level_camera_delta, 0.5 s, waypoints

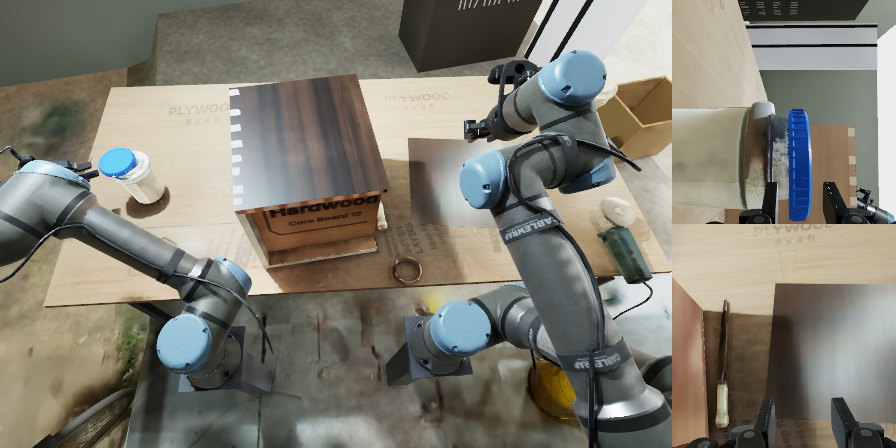R 328 607 556, -1 88 47, 100 0 2, 40. L -719 841 640, 91 0 41, 0 -100 0, 33. Camera 1014, 0 88 48, 100 0 0

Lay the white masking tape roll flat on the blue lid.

R500500500500500500501 L472455488501501501499
